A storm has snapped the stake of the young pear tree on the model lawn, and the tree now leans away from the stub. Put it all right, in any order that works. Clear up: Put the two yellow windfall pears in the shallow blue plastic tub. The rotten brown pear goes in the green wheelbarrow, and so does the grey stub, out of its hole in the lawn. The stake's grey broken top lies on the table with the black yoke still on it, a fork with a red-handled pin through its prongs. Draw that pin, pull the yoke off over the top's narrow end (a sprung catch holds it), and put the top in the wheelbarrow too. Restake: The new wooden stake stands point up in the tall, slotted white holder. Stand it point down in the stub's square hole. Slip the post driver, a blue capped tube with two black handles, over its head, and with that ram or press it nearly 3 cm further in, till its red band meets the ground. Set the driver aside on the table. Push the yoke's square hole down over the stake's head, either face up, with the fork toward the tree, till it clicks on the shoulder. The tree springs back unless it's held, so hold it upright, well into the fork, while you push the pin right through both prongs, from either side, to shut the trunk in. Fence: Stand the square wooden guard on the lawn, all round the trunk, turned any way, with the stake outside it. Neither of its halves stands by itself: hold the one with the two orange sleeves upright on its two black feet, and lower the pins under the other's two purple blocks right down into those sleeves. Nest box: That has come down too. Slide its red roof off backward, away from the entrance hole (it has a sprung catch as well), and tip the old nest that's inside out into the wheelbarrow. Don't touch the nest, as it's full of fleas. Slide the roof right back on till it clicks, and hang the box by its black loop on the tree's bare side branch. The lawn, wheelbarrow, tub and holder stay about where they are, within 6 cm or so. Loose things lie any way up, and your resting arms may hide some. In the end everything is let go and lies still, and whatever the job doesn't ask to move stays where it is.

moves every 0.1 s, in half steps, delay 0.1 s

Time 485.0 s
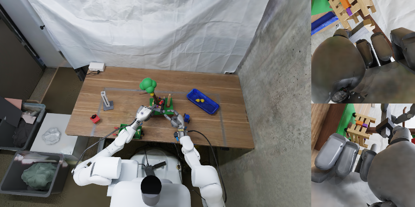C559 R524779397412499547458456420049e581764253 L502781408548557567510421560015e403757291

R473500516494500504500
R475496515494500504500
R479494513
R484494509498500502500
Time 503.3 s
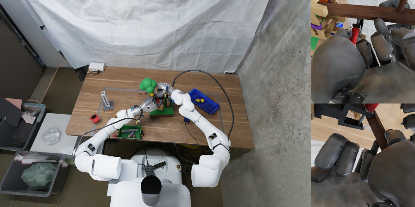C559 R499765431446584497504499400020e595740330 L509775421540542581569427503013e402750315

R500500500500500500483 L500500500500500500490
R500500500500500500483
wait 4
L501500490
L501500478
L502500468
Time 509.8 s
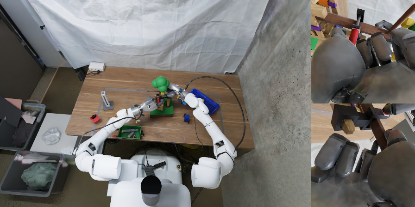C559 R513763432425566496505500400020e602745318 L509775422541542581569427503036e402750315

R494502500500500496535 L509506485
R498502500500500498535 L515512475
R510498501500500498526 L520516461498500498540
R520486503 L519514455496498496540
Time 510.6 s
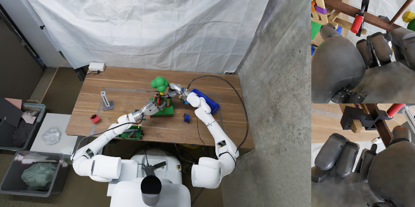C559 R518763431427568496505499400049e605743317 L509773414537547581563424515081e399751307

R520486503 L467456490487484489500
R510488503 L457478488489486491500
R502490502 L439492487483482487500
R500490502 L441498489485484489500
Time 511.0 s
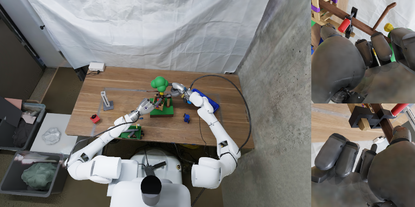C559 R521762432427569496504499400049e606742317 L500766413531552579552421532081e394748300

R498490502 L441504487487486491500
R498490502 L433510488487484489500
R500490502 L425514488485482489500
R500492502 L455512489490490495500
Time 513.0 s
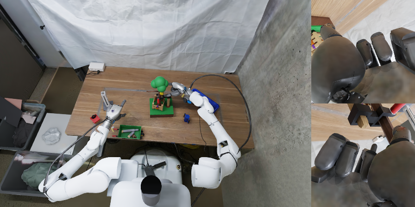C559 R521761432427568496505499400049e606742317 L444775405519575563498436577081e382728269

L421512491485482489500
L423512490485482489500
L452506495492490494500
L452504495492490494500
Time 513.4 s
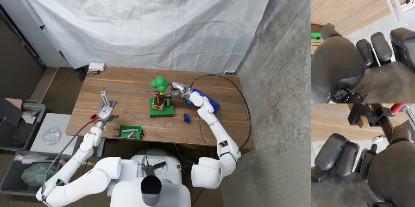C559 R521761432427568496505499400049e606742317 L430777403518580557485445582081e383727262

L441508491487486489500
L423512490485482489500
L452506495492490494500
L452504495492490494500
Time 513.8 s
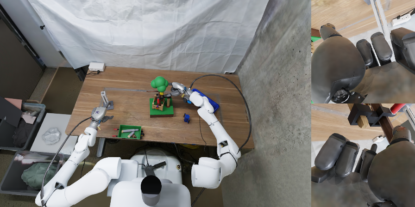C559 R521761432427568496505499400049e606742317 L419779402519583552473453584081e384727258

L441508491487486491500
L423512490485482489500
L452506495492488494500
L452506495492490494500
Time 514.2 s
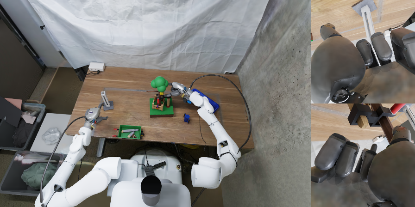C559 R521761432427568496505499400049e606742317 L408781400520586547463463585081e385726256

L442510493487486491500
L421512493485482489500
L428522494485480489500
L432532494483480489500
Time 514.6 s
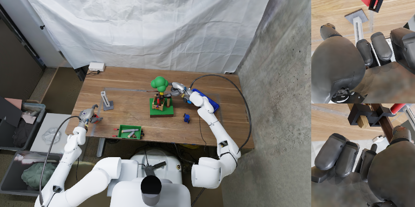C559 R521761432427568496505499400049e606742317 L397784398522589540452474584081e385726255

L448532495485484489500
L456538499487484491500
L466542500487484491500
L476544499487488491500
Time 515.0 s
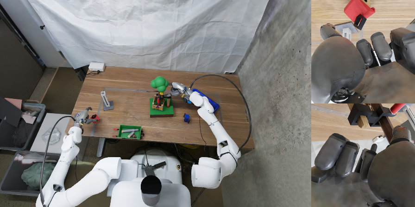C559 R521761432427568496505499400049e606742317 L386792397525591534440487579081e385728257

L482536499492490492500
L488522501496494496500
L492518500496496496500
L492518500496494496500
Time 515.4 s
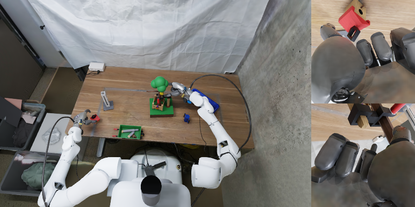C559 R521761432427568496505499400049e606742317 L383798397527591531435494576081e386730259

L490518501496494496500
L494516500496496496500
L492514500496496498500
L492512500496496498500
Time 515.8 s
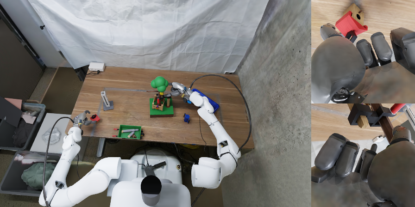C559 R521761432427568496505499400049e606742317 L381801397528591529432498574081e386731260

L494512498
L496510500498498498500
L498506500
hold
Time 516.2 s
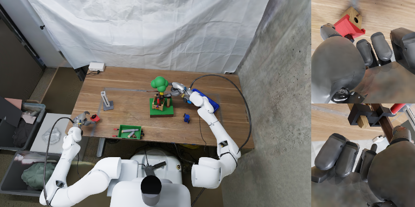C559 R521761432427568496505499400049e606742317 L380803396529592528431500572081e386731261

hold
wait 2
L504510504
L506522508
L508528508
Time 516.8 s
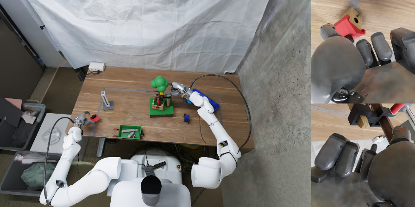C559 R521761432427568496505499400049e606742317 L380804397529592528431500572081e386732262

L508526508
L508520508
L506516506
L506514506
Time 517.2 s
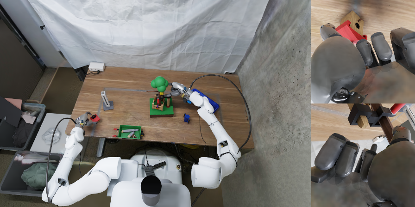C559 R521761432427568496505499400049e606742317 L381809398529592528431500572081e386734264

L506514506
L506514506
L504514506
L504508504
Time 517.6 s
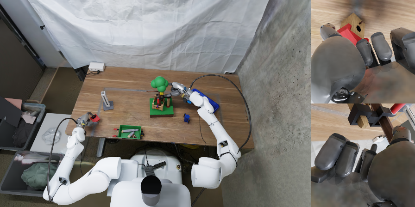C559 R521761432427568496505499400049e606742317 L382812399529592528431500572081e386735265

hold
L500498500500502500460
L500498500500502500460
L500498500500500500460
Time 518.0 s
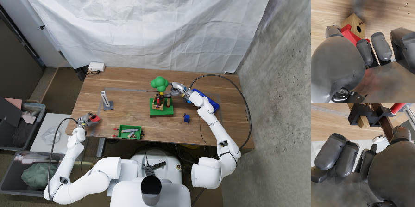C559 R521761432427568496505499400049e606742317 L383812399529592527431501573059e386735266

L500500500500500500460
L500500500500500500460
L500500500500500500460
hold
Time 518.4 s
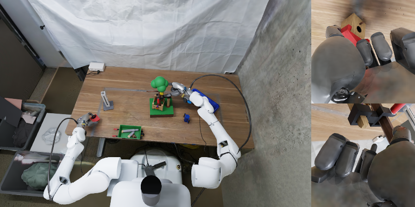C559 R521761432427568496505499400049e606742316 L383812399529592527431501572059e386735266

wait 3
R519496487499496510511 L500484500
R536494472499494520511 L500470500
R560500464497492524506 L502456502502502500490
R568504458496492526500 L502450502
R558504469495494522500 L500460500
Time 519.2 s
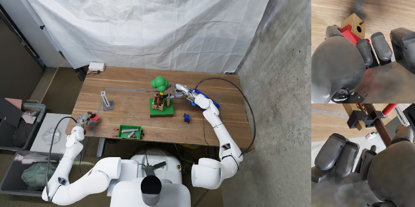C559 R527758426418557491511500401059e609742312 L383807399530592527432501573059e386733264

R558504467497494522500 L512464497504510498490
R560498460498492526500 L526466493504518496490
R554502469497494522500 L520474491504514498490
R554504467495494522500 L524476491506518498490
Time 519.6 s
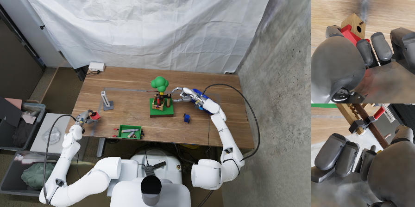C559 R538757419410542485517501401059e610744307 L387800399533590527438500578059e385731262

R556496461498490526500 L537476486506526494490
R550498469497494522500 L529480488506524496490
R550498469497494524500 L525480489506524496490
R554494459498490528500 L535476488508528496490
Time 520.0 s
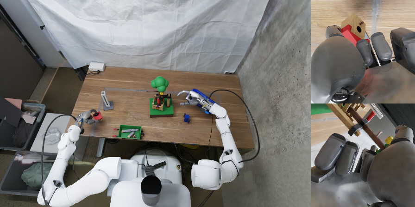C559 R547756412406526479523502403059e608746305 L394795396541588524452499587059e384729261

R548500471497494522500 L528480492506522496490
R533506480489498519500 L531480490506524496490
R523506477481496521500 L543472487508532494490
R507518480471496520500 L551466487510536493490
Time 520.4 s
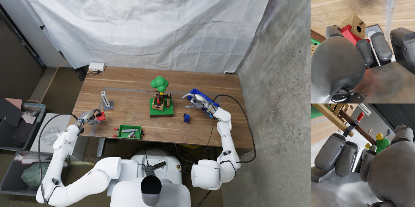C559 R555755406404509473527501404059e606749305 L402791394548585520469496595059e383728264

R489526487465498516500 L549470487510536493490
R481526487465498514500 L551470487510536493490
R481528483465498514500 L549470487510536493490
R481530485463498514500 L551470489510538491490
